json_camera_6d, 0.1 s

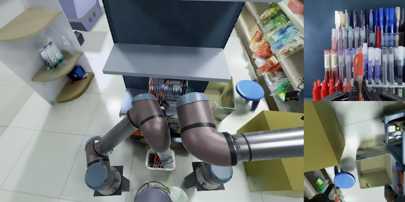R 680 3 666, 21 14 97, -93 -29 24, 87. L 65 -21 1053, 3 -78 62, 100 4 -1, 8. Camera 998, -2 -57 -82
{"right": {"position": [0.680, 0.003, 0.666], "rotation": [-0.316, 0.947, -0.064, -0.926, -0.292, 0.241], "gripper": 0.087}, "left": {"position": [0.065, -0.021, 1.053], "rotation": [0.017, -0.624, -0.781, 0.999, 0.036, -0.008], "gripper": 0.008}}

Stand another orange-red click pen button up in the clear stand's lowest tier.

{"right": {"position": [0.680, 0.003, 0.666], "rotation": [-0.315, 0.947, -0.064, -0.926, -0.292, 0.241], "gripper": 0.088}, "left": {"position": [0.060, -0.033, 1.063], "rotation": [0.016, -0.623, -0.782, 0.999, 0.036, -0.008], "gripper": 0.000}}
